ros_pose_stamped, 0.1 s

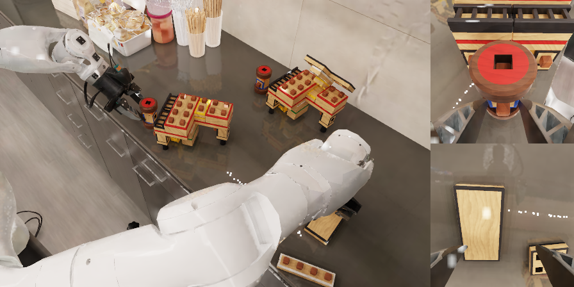R 597 -328 70, 26 6 -96, -15 99 2, 74. L 456 208 67, 36 -59 -72, -85 -53 1, 31. Camera 133 -458 807, 42 46 -78, 74 -67 0
right_pose: {position: {x: 0.5968, y: -0.3280, z: 0.0702}, orientation: {x: -0.073, y: 0.988, z: 0.019, w: 0.134}}
right_gripper: {position: 0.0743}
left_pose: {position: {x: 0.4562, y: 0.2083, z: 0.0670}, orientation: {x: 0.813, y: -0.448, z: 0.323, w: 0.186}}
left_gripper: {position: 0.0307}

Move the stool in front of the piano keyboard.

right_pose: {position: {x: 0.5985, y: -0.3428, z: 0.0675}, orientation: {x: -0.070, y: 0.989, z: 0.011, w: 0.131}}
right_gripper: {position: 0.0751}
left_pose: {position: {x: 0.4559, y: 0.2045, z: 0.0641}, orientation: {x: 0.804, y: -0.458, z: 0.328, w: 0.190}}
left_gripper: {position: 0.0006}
